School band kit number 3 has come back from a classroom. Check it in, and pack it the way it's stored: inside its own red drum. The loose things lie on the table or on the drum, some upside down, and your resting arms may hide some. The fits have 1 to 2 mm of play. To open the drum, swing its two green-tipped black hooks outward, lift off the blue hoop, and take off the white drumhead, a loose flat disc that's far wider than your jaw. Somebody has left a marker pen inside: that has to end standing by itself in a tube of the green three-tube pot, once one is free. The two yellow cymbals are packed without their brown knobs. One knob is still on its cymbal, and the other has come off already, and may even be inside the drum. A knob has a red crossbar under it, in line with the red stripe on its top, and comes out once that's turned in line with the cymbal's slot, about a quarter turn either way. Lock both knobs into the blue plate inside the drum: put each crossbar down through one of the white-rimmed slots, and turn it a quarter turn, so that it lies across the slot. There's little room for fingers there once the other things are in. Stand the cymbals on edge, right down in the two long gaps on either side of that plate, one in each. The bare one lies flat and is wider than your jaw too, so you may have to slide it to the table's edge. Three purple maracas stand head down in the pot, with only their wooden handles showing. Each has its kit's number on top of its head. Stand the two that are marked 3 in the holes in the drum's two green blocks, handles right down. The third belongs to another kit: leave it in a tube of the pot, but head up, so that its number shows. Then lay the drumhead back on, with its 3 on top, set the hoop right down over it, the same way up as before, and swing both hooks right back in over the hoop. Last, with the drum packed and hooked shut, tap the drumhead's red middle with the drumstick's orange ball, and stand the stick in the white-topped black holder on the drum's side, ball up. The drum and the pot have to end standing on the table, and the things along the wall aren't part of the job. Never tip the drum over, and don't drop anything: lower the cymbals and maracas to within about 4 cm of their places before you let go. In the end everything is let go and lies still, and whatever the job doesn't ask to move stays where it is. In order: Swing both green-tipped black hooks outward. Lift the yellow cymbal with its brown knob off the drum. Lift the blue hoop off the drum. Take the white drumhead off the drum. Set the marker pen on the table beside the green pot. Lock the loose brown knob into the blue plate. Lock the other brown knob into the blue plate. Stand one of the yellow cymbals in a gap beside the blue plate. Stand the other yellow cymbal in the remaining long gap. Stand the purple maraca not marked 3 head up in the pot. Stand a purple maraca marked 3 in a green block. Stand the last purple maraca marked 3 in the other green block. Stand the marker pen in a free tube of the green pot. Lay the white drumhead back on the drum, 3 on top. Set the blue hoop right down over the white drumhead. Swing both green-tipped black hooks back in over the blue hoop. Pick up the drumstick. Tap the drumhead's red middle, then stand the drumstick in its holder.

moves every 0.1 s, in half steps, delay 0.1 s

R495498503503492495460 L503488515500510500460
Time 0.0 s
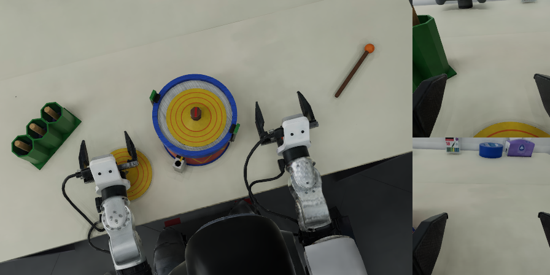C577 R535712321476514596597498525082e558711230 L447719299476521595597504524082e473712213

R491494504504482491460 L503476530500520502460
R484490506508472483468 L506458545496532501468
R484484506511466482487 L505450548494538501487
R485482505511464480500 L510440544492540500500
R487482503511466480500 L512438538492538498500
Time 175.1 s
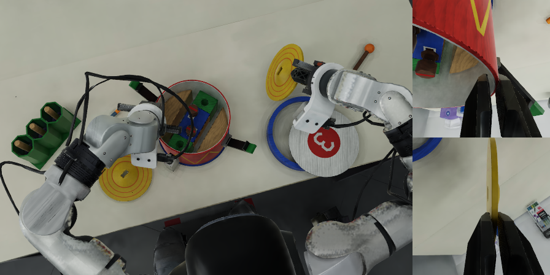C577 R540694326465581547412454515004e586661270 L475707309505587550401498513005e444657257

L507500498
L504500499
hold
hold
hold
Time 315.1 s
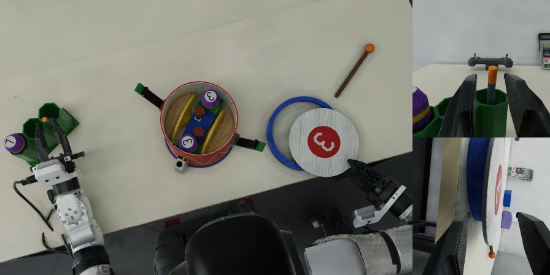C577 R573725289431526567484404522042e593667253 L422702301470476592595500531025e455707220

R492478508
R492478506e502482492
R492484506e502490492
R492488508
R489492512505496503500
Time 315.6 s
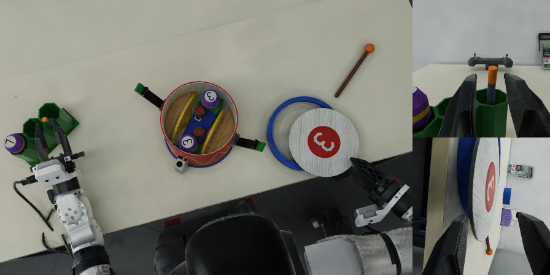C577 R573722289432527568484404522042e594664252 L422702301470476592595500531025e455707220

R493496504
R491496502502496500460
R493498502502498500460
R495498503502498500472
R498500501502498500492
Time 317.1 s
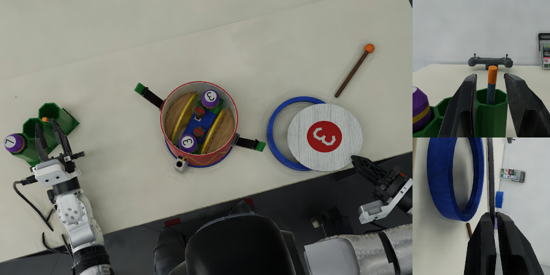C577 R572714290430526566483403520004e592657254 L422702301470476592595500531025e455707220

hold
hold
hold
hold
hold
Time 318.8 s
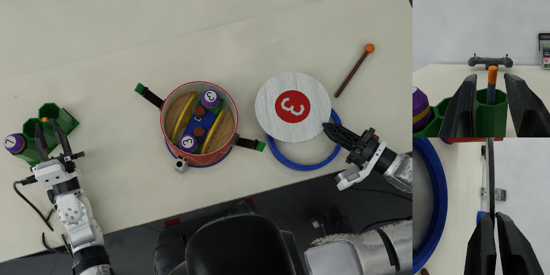C577 R554704305417511554493401510004e592660257 L422702301470476592595500531025e455707220

R401412509513458513496
R395414500513456513496
R398444490508458510496
R403468485507462506496
R421484485505468503496
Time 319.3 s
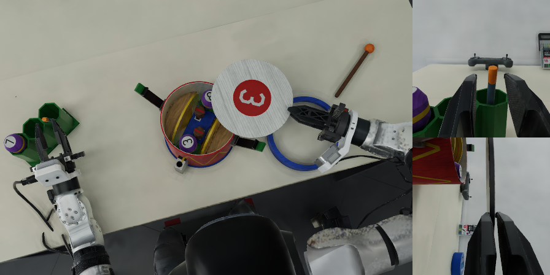C577 R534690307404501529500400503004e590662261 L422702301470476592595500531025e455707220

R435496488504474501496
R447506491502480500496
R454512495502484500496
R464510495504488501496
R469502499504490501496
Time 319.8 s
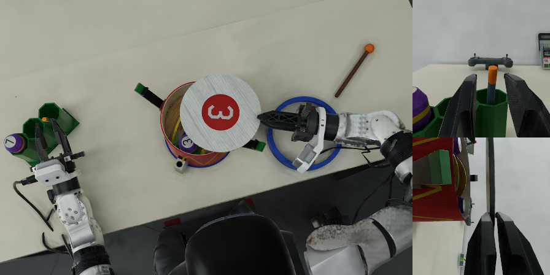C577 R521693303401501512500400505004e587670267 L422702301470476592595500531025e455707220

R477500501506492501496
R481498502506494501496
R483498502506494501496
R483496502505496503496
R483496502505496503496
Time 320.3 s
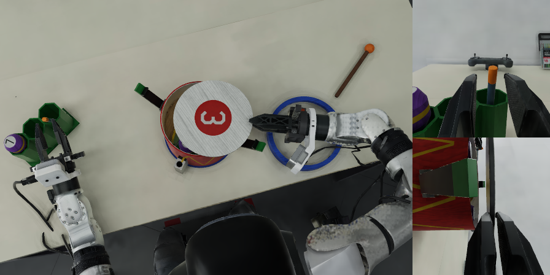C577 R518697303400503509498400506004e586673269 L422702301470476592595500531025e455707220

R483496502505496503496
R486492505505496503496
R488486505507498504496
R491482504507498504496
R491480504507498504496
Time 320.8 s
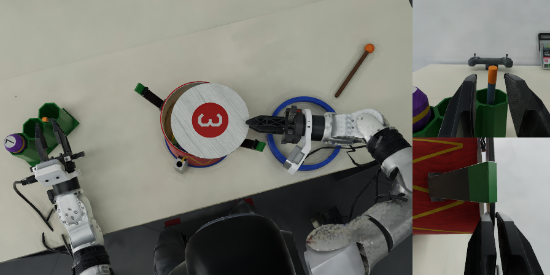C577 R517699303400503507497400507004e585675270 L422702301470476592595500531025e455707220

R491480504507498504496
R491480504507498504496
R491482502507498504496
R493488502
R498494501
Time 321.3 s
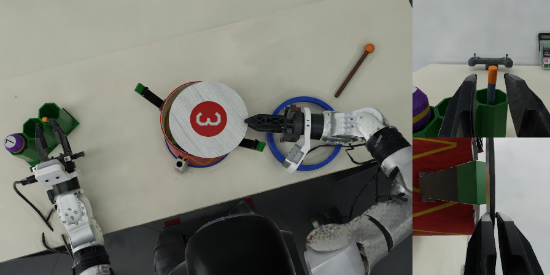C577 R516698303400502507498400504004e585675270 L422702301470476592595500531025e455707220

hold
hold
hold
R501502502500500502496
R505504505
R504508507498500501496
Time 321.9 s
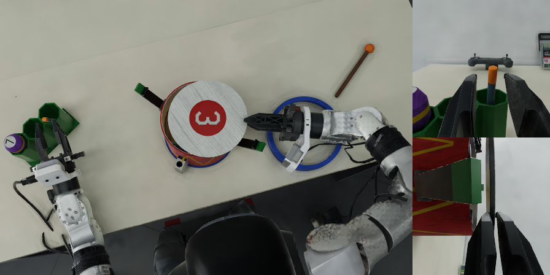C577 R516697303400501507499400503004e584675270 L422702301470476592595500531025e455707220

R507510506
R503514503
R504516501
R502512499
R502506499
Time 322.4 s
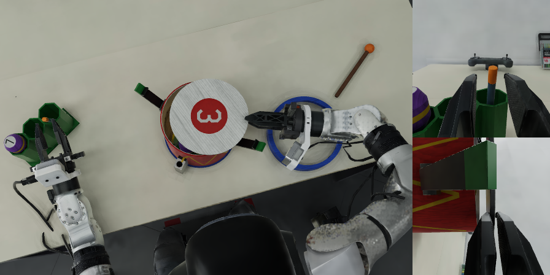C577 R517699304400500507500400504004e583676271 L422702301470476592595500531025e455707220

R500504498
R500504498
R500504498498500500518
R500502498498500501518
R500502498498500501514
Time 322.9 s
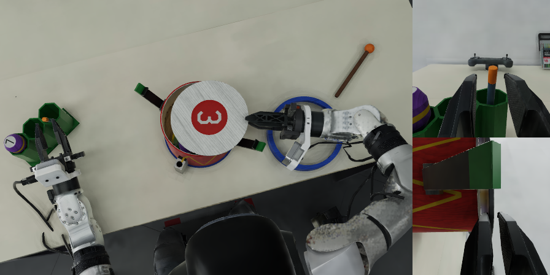C577 R517699304400500507500400504013e583676271 L422702301470476592595500531025e455707220

hold
hold
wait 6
R516500500
R533500500500500498500
R546502499504496491540
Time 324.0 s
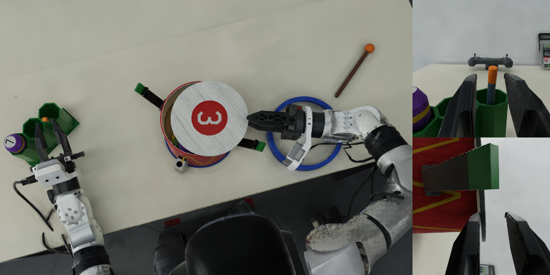C577 R518699304400499507502400505021e584676271 L422702301470476592595500531025e455707220

R549502500508492485540
R538500497513488479534
R530496495517484471515
R518494486521482466506
R511492478521478464500
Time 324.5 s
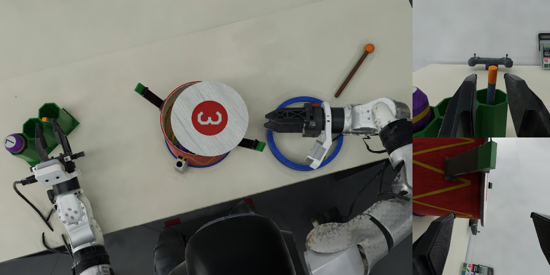C577 R527699303401512500488401497068e585671271 L422702301470476592595500531025e455707220

R505492472523478464500
R503492472522476466500
R501494471524478467500
R498494473526478467500
R498494475528478468500
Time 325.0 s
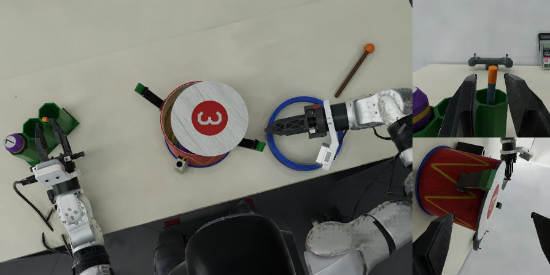C577 R528697298408537488466408478069e586663270 L422702301470476592595500531025e455707220

R495494476528476470500
R496496481527476472500
R498500483530478470500
R497502487532480471500
R496502491532480471500
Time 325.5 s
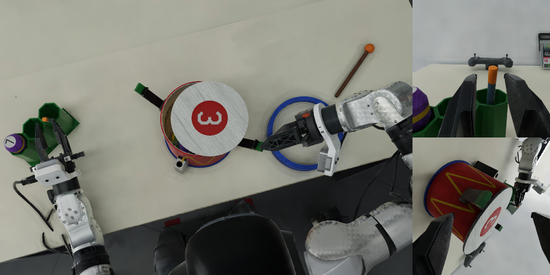C577 R527697292421559482454424454069e586659269 L422702301470476592595500531025e455707220

R492500492531480474500
R491502494531480474500
R490504498531480474500
R490504500533480475500
R491508504533480475500
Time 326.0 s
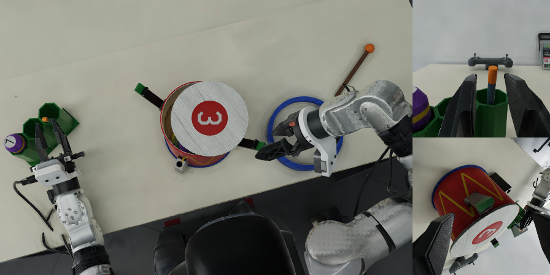C577 R526698291437577487450448431069e584657271 L422702301470476592595500531025e455707220

R491510504533482475500
R490512508533482475500
R491512510533484475500
R494508509523490483500
R496508509520492486500
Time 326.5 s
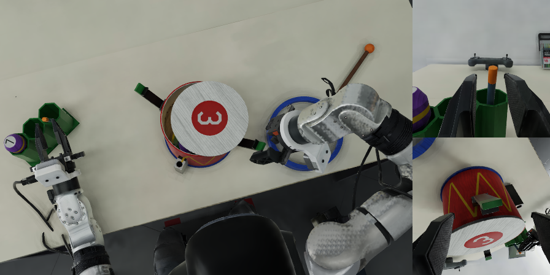C577 R524700292453588499455475414069e581655276 L422702301470476592595500531025e455707220

R495508511522492487500
R491506512522490487500e485484511
R490506514522490487500e485482511
R494510515522492485500
R499510514517496490500
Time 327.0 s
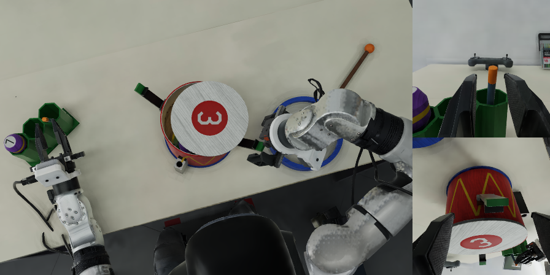C577 R522701293462592509460492409069e578653278 L422702301470476592595500531025e455707220

R498502510509498496500
R498498510
R498498510
R498498510
R500498510
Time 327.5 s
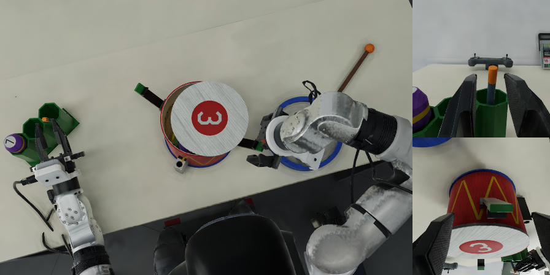C577 R522702294464593511462497408069e577653279 L422702301470476592595500531025e455707220

R500498508
R499498506
R499498504
hold
hold
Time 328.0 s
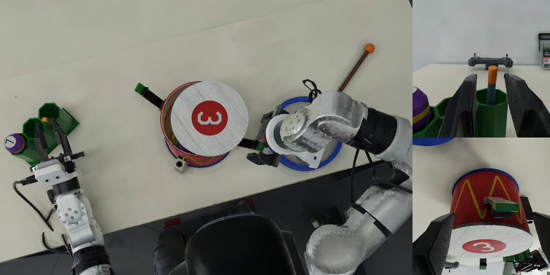C577 R522702295465593513462498408069e576653279 L422702301470476592595500531025e455707220

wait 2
R491504504
R486510507
R479516511
R476518513
R474516514
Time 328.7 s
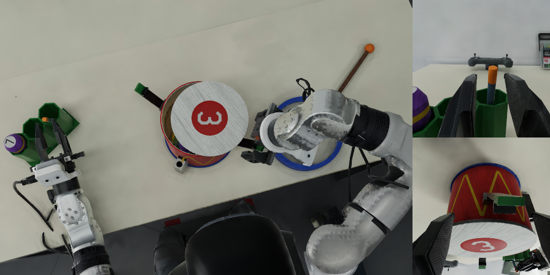C577 R519703296464592513462498407069e574654281 L422702301470476592595500531025e455707220

R478512513
R485508511
R488504507
R486502507
R486500505
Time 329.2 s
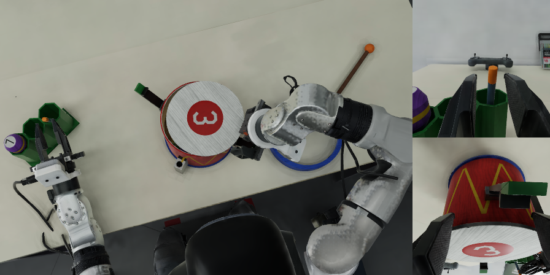C577 R515706298464592513462498408069e570655284 L422702301470476592595500531025e455707220

R486500505
R488500505
R489500503
R489500503
R489498503
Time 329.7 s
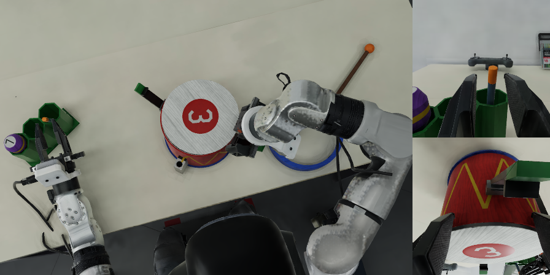C577 R513706299465593513462499407069e568655286 L422702301470476592595500531025e455707220

R491498504
R491496504
R491496504
R491496504
R491496504
R491496504
R491496504
R491496504
R491496504
R493496504
R491496504
R491496504
R502492500
R511490498
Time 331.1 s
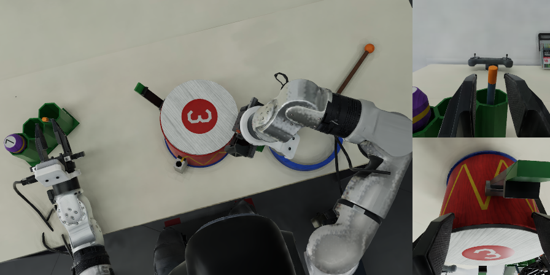C577 R512706299466593512462498407069e567655286 L422702301470476592595500531025e455707220

R522474493503504503500
R529462489
R539452483500510502460
R547452476498514501460
R559462479499526504473
